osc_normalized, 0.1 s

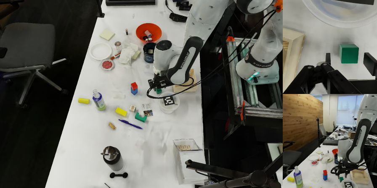R 471 98 38, -4 6 -100, 90 43 -1, 60. Camera 520 697 1056, 5 -47 -88, -99 -11 1

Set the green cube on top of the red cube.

[0.000, -0.001, -0.018, 0.000, 0.000, 0.000, -0.36]
